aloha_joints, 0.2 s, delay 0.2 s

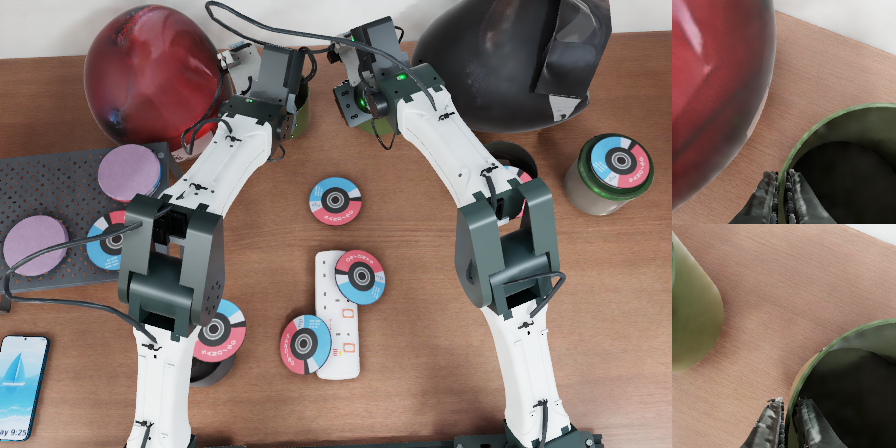R joints 20 139 121 -36 -4 -5, 577 -34 106, 53 25 -81, 43 -90 0, 6. L joints -19 137 109 -27 -29 -34, 581 140 98, 65 29 -71, 42 -91 1, 7. Camera 42 10 909, 36 0 -93, -4 -100 -1
[-0.332, 2.383, 1.896, -0.463, -0.510, -0.599, 0.08, 0.342, 2.425, 2.110, -0.627, -0.071, -0.081, 0.06]

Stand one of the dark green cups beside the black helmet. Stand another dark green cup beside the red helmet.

[-0.331, 2.395, 1.851, -0.422, -0.507, -0.596, 0.00, 0.341, 2.431, 2.047, -0.579, -0.074, -0.082, 0.00]
